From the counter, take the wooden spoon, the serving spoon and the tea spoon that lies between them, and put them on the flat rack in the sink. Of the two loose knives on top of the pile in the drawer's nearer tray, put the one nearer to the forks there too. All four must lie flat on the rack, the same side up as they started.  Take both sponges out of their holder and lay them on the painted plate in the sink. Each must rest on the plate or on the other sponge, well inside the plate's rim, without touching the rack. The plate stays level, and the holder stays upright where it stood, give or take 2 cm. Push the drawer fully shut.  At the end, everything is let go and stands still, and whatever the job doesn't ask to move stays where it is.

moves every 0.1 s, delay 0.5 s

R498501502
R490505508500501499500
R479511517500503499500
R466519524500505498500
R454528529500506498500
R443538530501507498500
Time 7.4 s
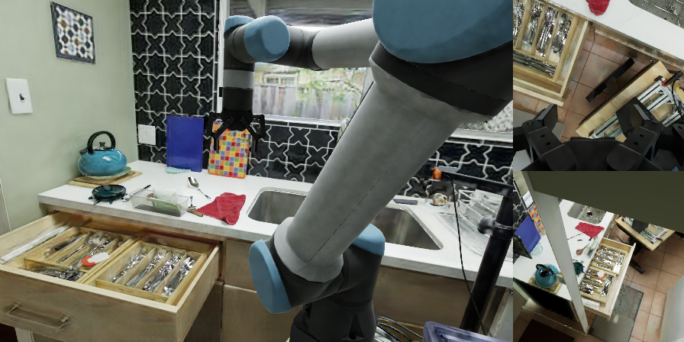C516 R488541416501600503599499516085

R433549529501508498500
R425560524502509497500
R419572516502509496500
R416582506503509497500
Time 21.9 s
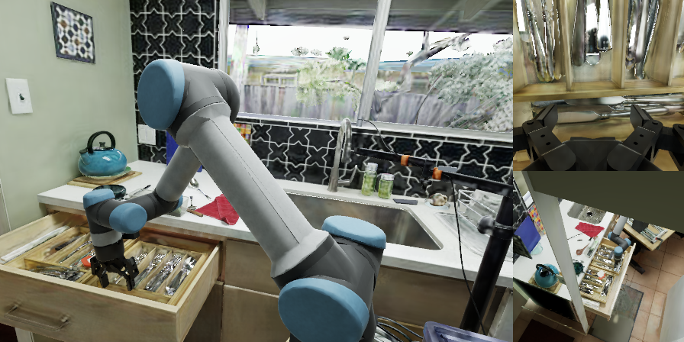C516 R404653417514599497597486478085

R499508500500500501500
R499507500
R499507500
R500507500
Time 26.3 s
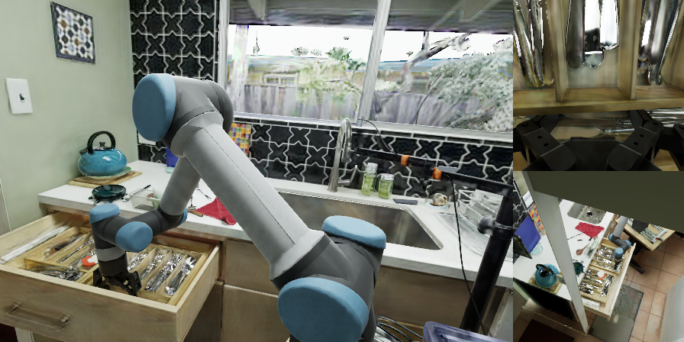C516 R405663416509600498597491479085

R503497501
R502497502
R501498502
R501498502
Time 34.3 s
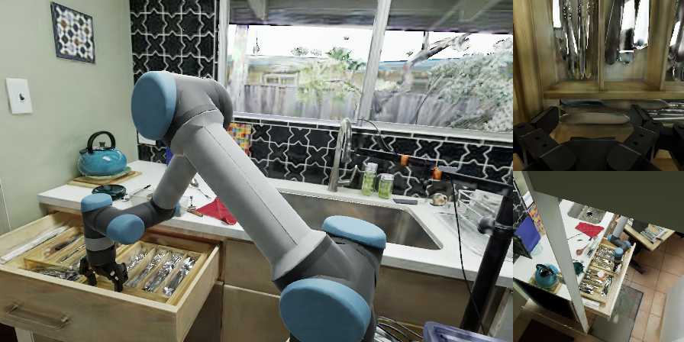C516 R394657418501600500598499478085

R506499501
R504498501500500499500
R503498502
R502499501
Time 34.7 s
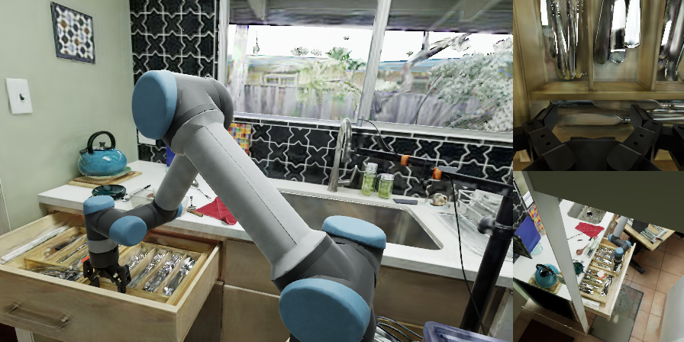C516 R397658417503600500598497478085

R502499501
R502500501
R503500501
R502500501
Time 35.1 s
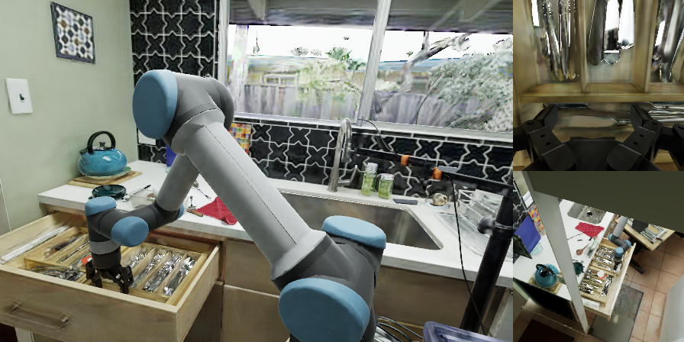C516 R399658417504600499598496478085

R502501501
R502501501500500499500
R503502501
R503502501
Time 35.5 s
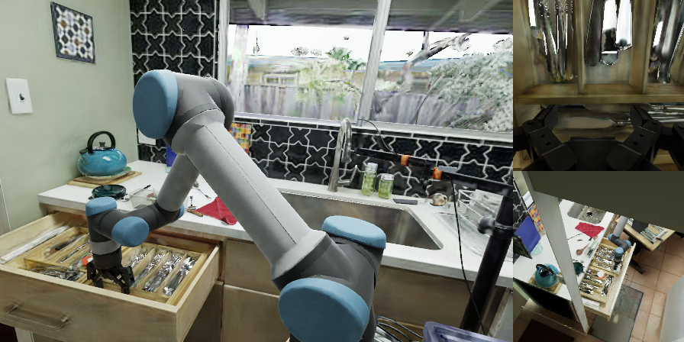C516 R399659417504600499598496478085

R503502500
R503502500
R504503500
R503503501
R503502501
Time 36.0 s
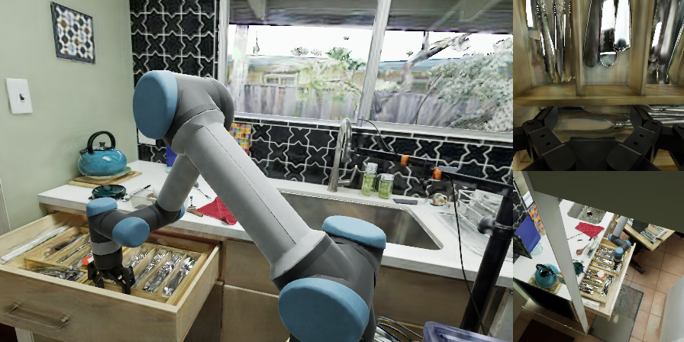C516 R400659417504600499598495478085

R502501501
hold
hold
hold
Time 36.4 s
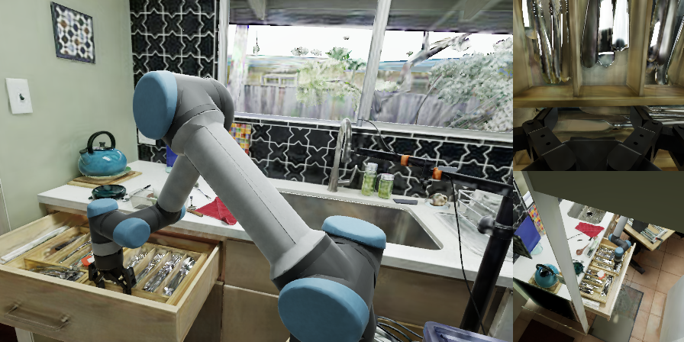C516 R401660417505600499598495478085

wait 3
R503503499499500498500
R505507499499500497500
R507508498499500496500
R507505498499500496500
R508502497499500497500
R508501497
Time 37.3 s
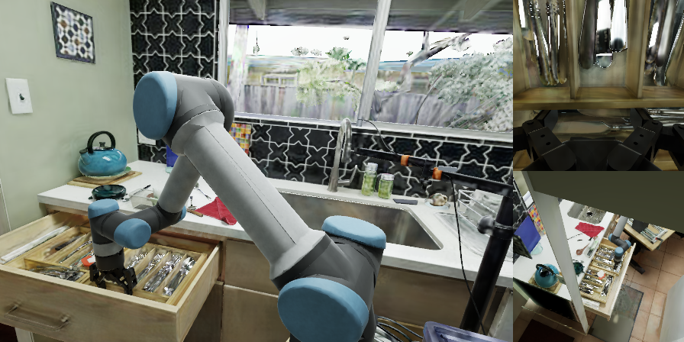C516 R401660417505600499597495478085

R508499497499500497500
R508498498499500495500
R507495498498500492500
R506493498498500490500
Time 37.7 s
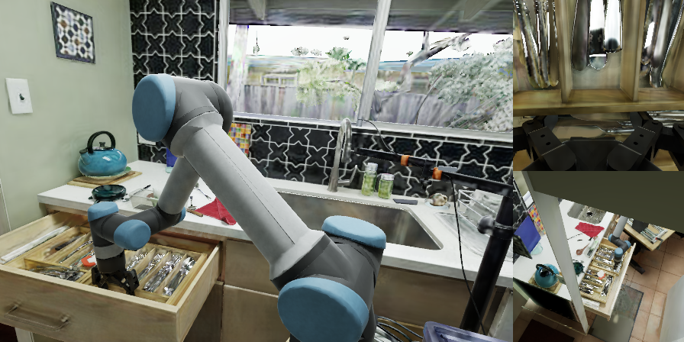C516 R404663417509600498597490478085

R504488498497500486500
R504486497496500483500
R504483497495500479500
R504482496495500478500
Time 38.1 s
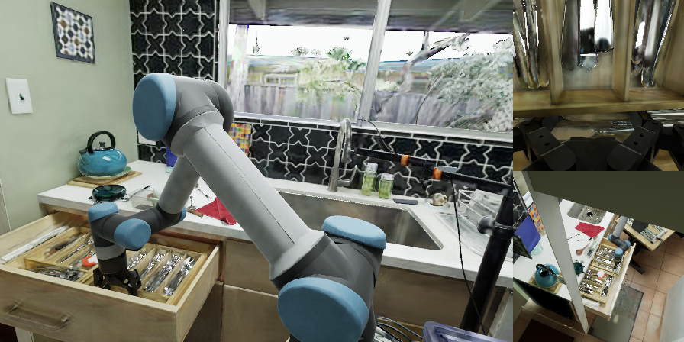C516 R406662417514599497597486479085

R504480496495500477500
R505480495495500478500
R507481495495500482500
R508482495496500485500
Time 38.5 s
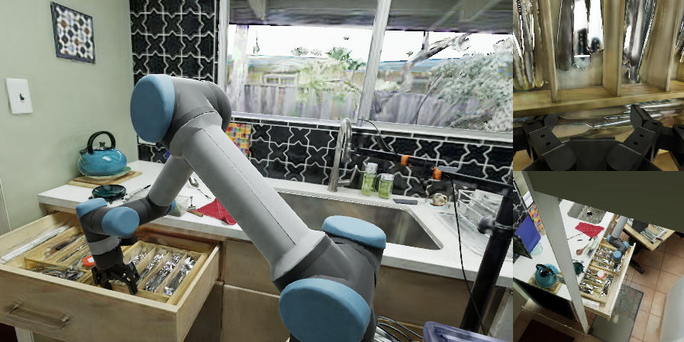C516 R407657417533594493592467479085

R507489496498500492500
R504496497499500496500
R502500497
R500499498
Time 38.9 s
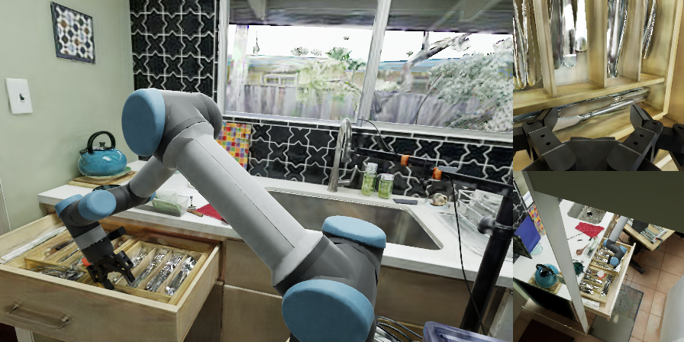C516 R408651417553584488582445481085

R500499498
R500499498
R500499498
hold
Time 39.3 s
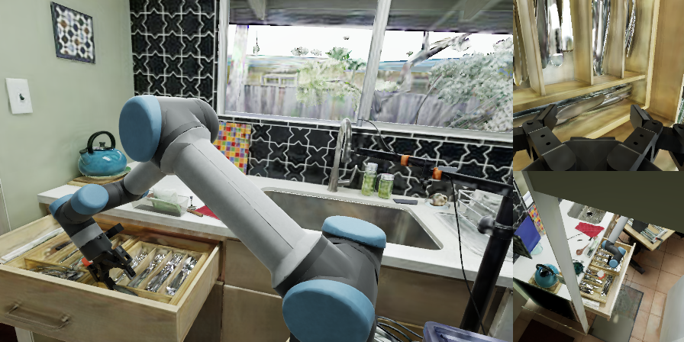C516 R410647416561578486576438483085

hold
hold
hold
R503496499
R505491498500500499500
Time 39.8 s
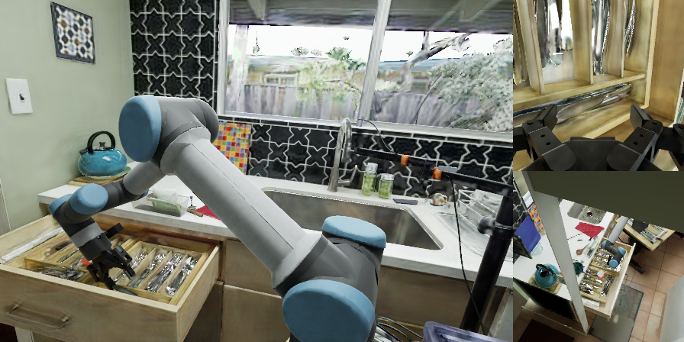C516 R410647416561578486576437483085

R509483497
R509478496
R512473495
R513471495501500502500
R514470494501500504500
R514471495502500506500
R512475497501500506500
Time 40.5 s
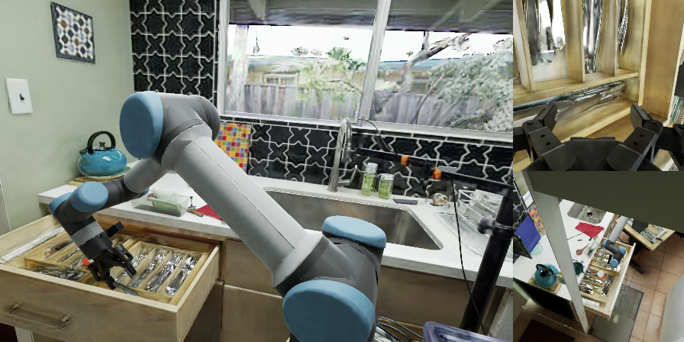C516 R412644414562577486575436483085

R511479499502500506500
R506487501501500504500
R502493502
R498497503
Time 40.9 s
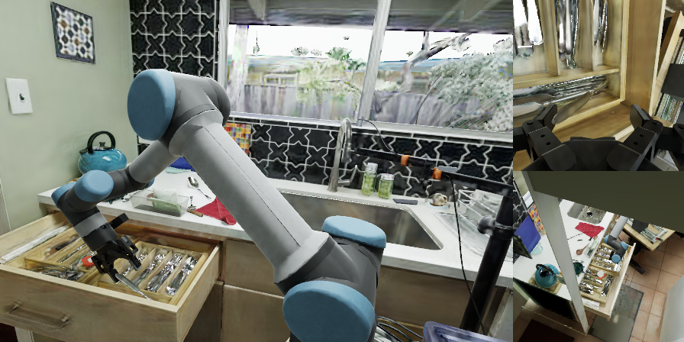C516 R418634411560579486577438483085

R498497503
R499497503
R499498502
R499499501
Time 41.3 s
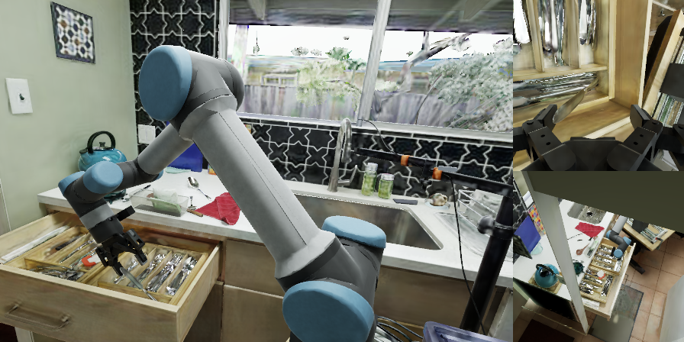C516 R421629410557581487579442482085

hold
hold
R501496500500500500460
R502493500500500500460
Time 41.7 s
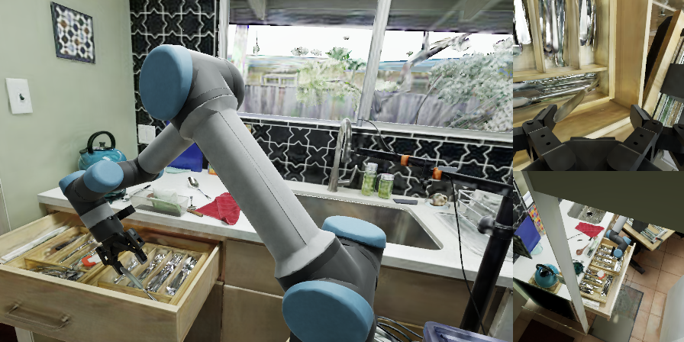C516 R421629411556582487580442482085

R503494500500500500460
R503498499500500499460
R503500499500500499460
R502500499500500499460
R502501499499500499466
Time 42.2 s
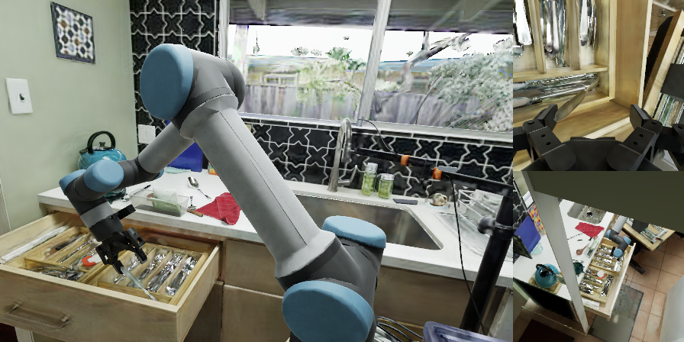C516 R420628411556582488580443482069

R501501499499500499482
R501501499500500500495
R501502499500500500495
R501502499500500500495
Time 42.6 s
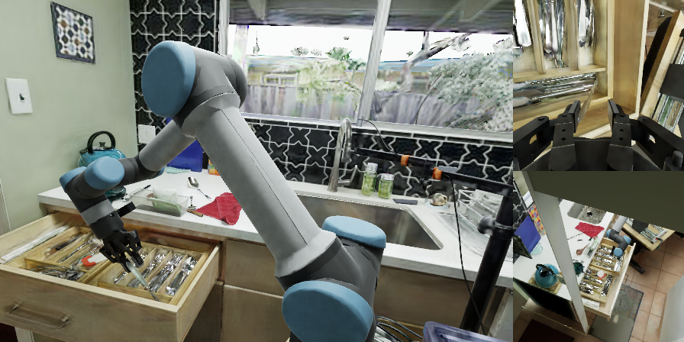C516 R421627411556582488580443482018

R500502499
R500502499
R501502499
R501502499
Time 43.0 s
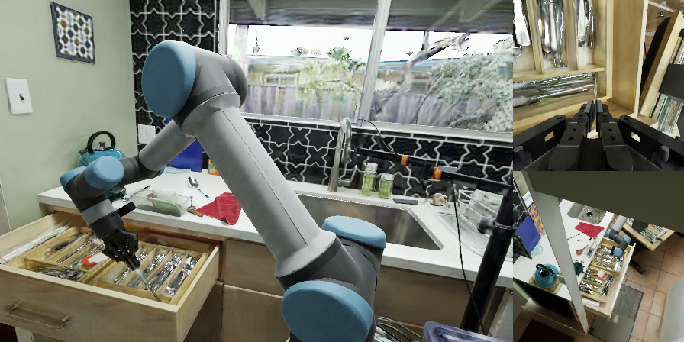C516 R421627411556582488580443482005

R501502499
R500502499
R500502499
R501502499
R501502499
R501502499
R501502499
R501502499
R501489499
R501476499
R500455499
R500444499
R504437504
R508438507
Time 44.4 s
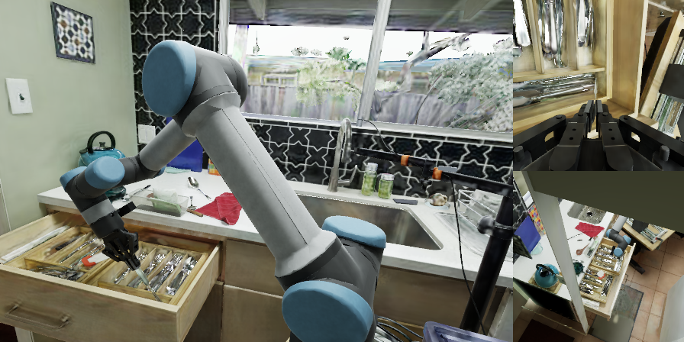C516 R421626411556582488580443482004

R519447520500501500497
R528455530500503500497
R536462538500503500497
R537462537500503500497
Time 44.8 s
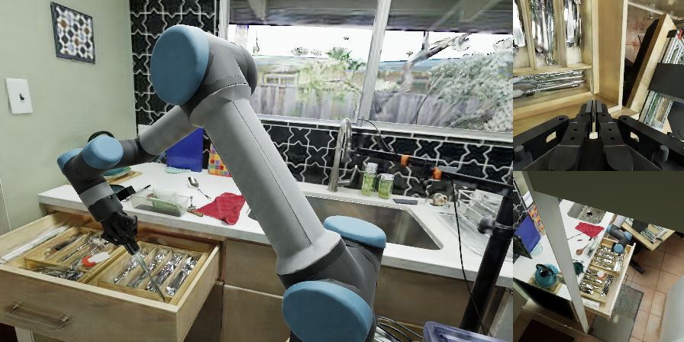C516 R421608411556582487580442482003

R538463537500503500497
R538463537500503500497
R538463537500503499497
R538463536
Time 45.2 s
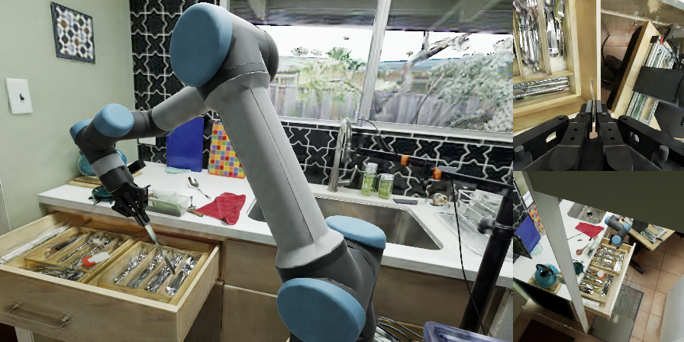C516 R428593419556582486580443480003

R538463536500503500497
R538463537500503500497
R538463537500503500497
R537463537500503500497
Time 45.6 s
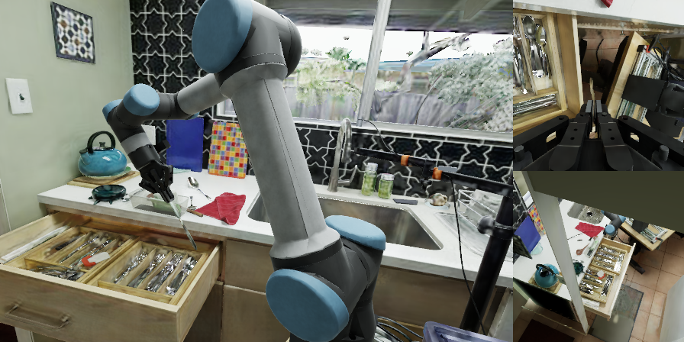C516 R443578434555582484579443477003

R537463537
R537462537500503500497
R532468531
R526473525500502500497
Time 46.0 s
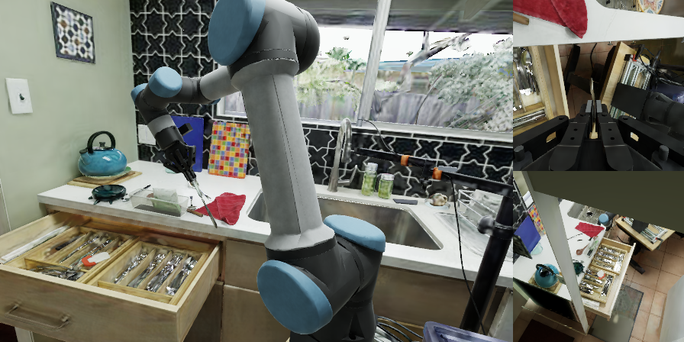C516 R457565448555582482578442474003

R514485513
R506492505
R501498499
R501498499
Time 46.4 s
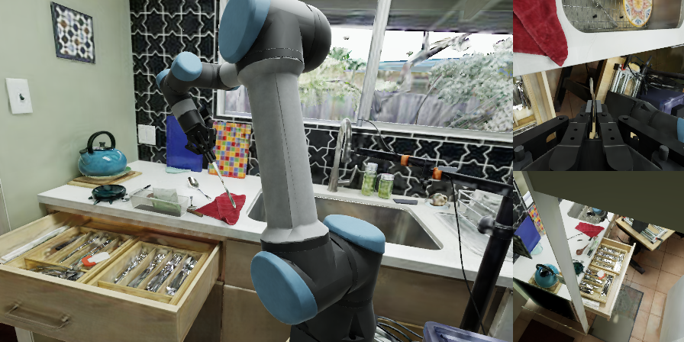C516 R470553461554582480577443472003

hold
hold
hold
hold
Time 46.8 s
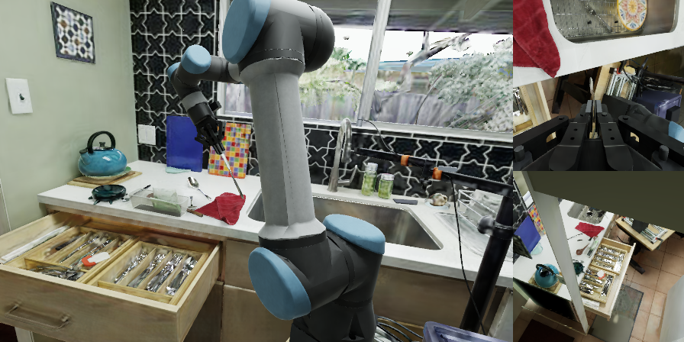C516 R473549465553582480577443471003

R503504505
R511515518500501500497
R525531538500502501497
R541549556500504501497
R558564568500505501497
R575575572500505501497
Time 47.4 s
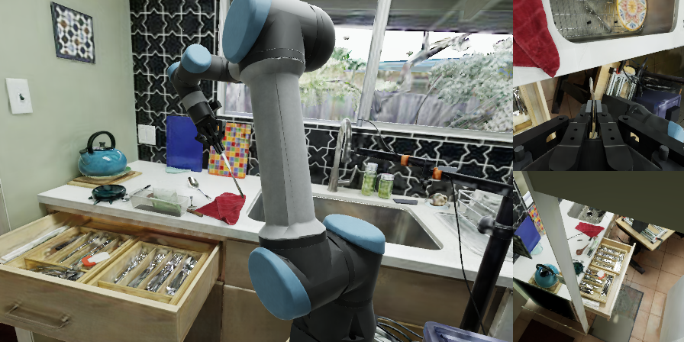C516 R473549465554582480577443471003

R591582571500505501497
R605586563500506501497
R615588551500507500497
R621586536500507499497
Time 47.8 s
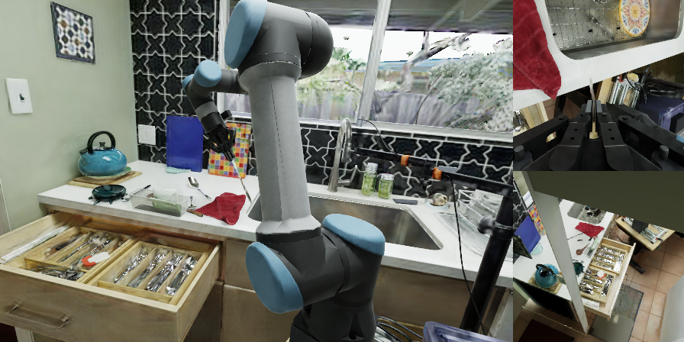C516 R486563482552583478576444468003

R620581521500506499497
R613573507499506499497
R600564496499505499497
R583553490499505499497
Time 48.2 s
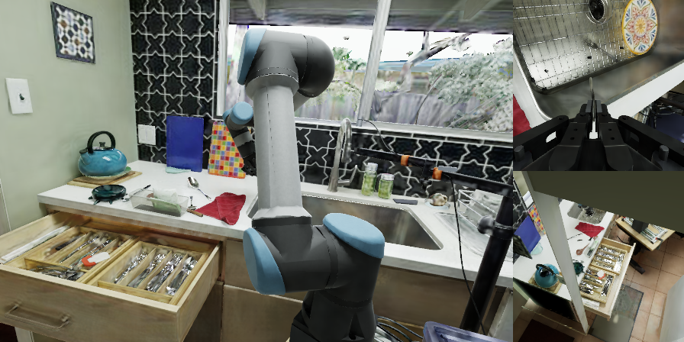C516 R517588503549583475575445463003

R563540488499504499497
R539526490
R517514494
R504508498
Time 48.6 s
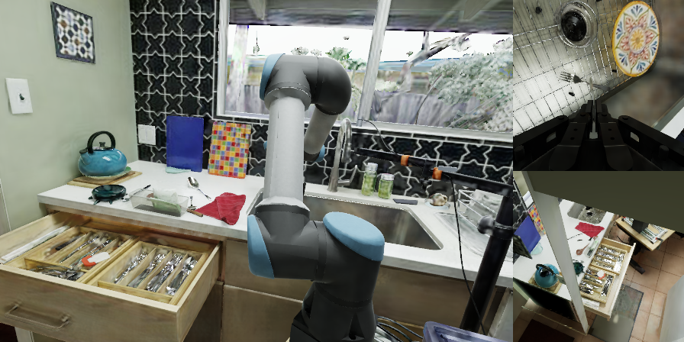C516 R560616511548583471571444457003

R500505499
R500505499
R500504499
R500504500
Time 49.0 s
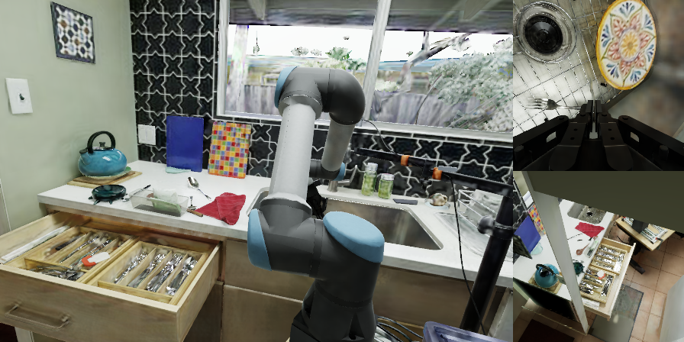C516 R581627507548582468568443455003

R500503500
R500502500
hold
hold
R500505500
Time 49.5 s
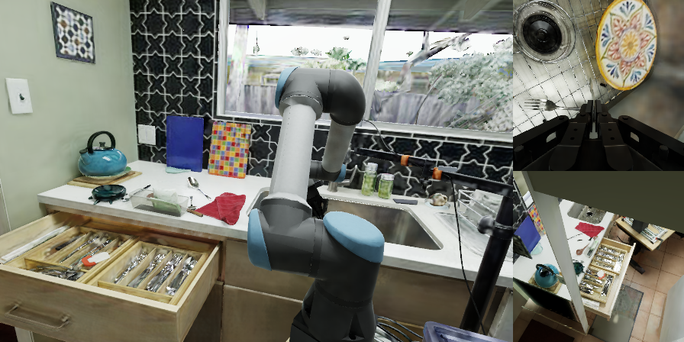C516 R581628507548582468568442455003

R500510500
R500511500
R500509500
R498506501500500500514
R496504502
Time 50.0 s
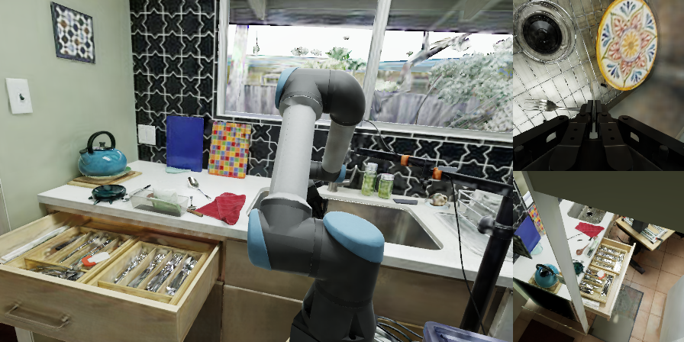C516 R581629507548582468568442455003

R493504505
R491505506500500500493
R488507507500500500493
R487508507499500500493
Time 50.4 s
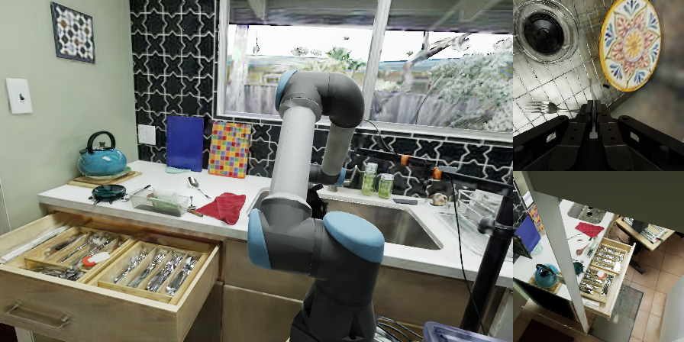C516 R581632507548582468568442455003

R489507506
R490508505
R489508505
R489508505
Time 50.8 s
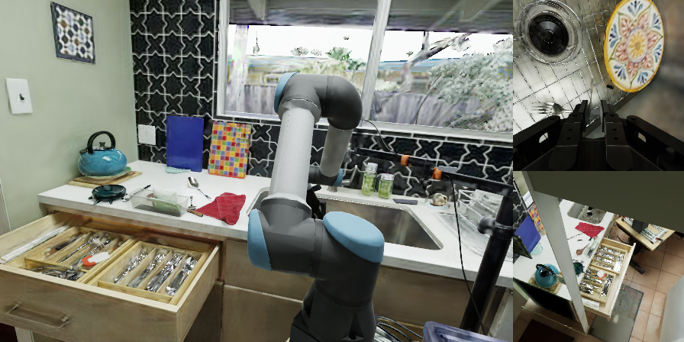C516 R579634509548582468568443454012

R489508505
R489509505
R490508504
R490509504500500501505
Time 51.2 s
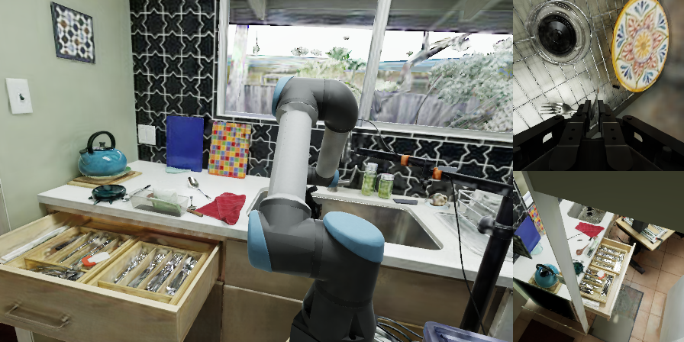C516 R576637511548582468568442454010

R490510505500500501505
R490509504500500500505
R491509505
R491510504
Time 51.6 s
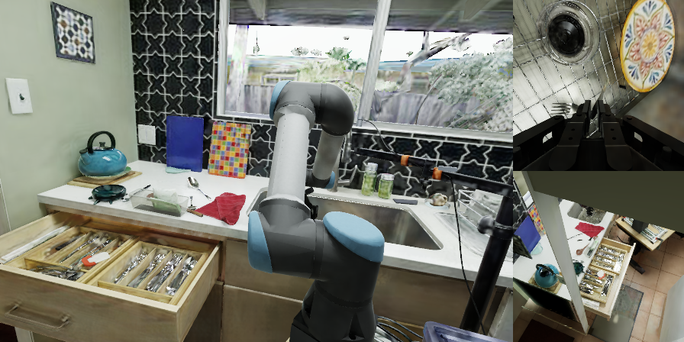C516 R573640513548582468568442454010

R492510504
R491510503
R491511504
R492511504
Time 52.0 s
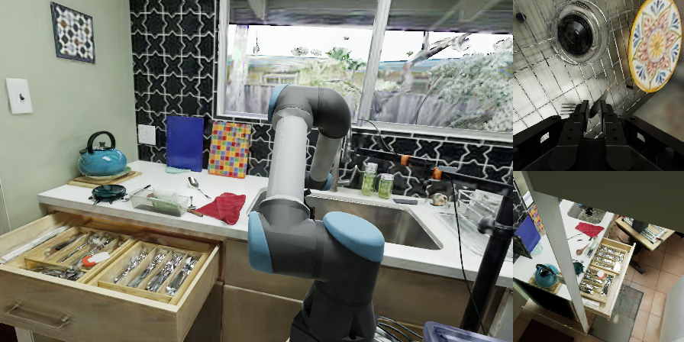C516 R570643515548582469568443454015

R492511503
R492512503
R492510503
R493511503499499501505
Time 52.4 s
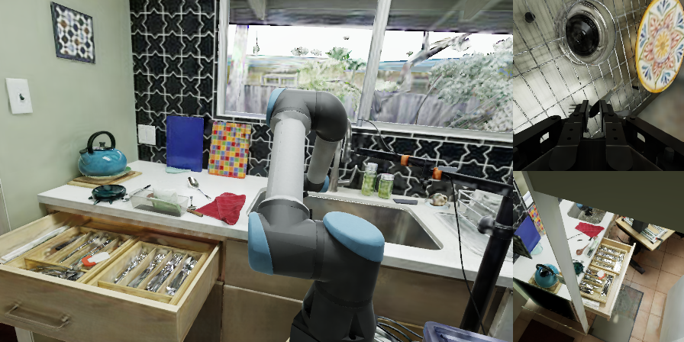C516 R568647517548582469567443454015

R493512503499499501505
R493512502499499501505
R494512502
R495513502
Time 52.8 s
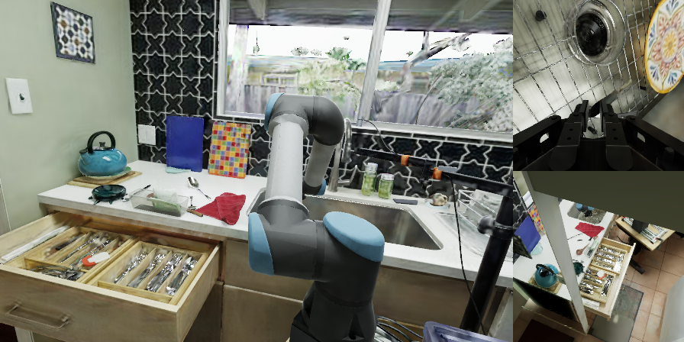C516 R565651518548582469567443454015

R496513503
R496512503
R495513503
R495513503
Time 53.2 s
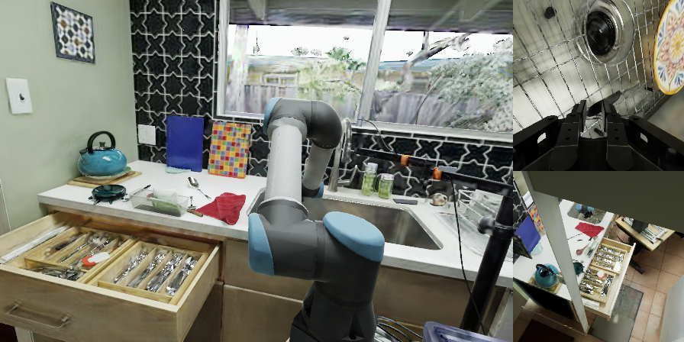C516 R564655519548582468568443455020

R495514503
R496514503
R496513502
R494507504
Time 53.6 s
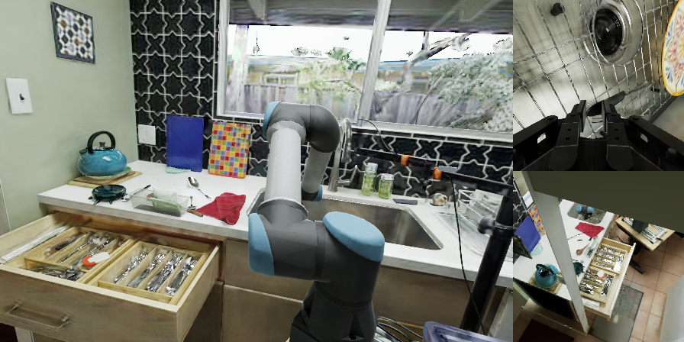C516 R563659519548582468568443455020

R491503506
R488501508
R487501507
R488489506
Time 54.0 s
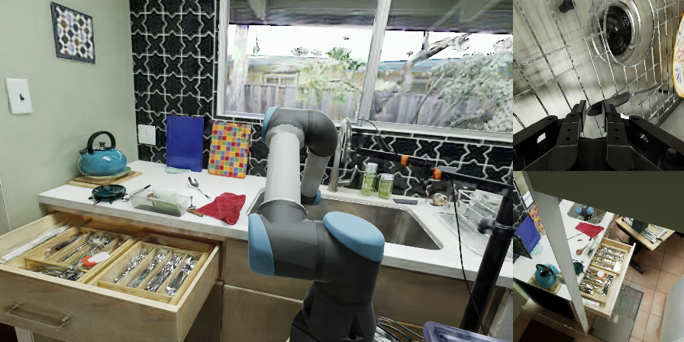C516 R562664520548582468568443455020

R489478505
R491460504499496502500
R491448505500492504500
R491439504500487507500
